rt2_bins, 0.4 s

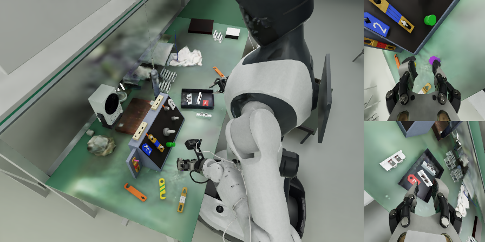R 260 -289 128, 71 41 -57, 70 -46 55, 35. L 230 220 95, 78 -15 -61, -53 -69 -49, 40. Camera 48 628 995, 26 -56 -79, -91 -41 0

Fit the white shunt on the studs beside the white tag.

0 128 128 128 128 128 128 180 110 154 115 169 161 108 169
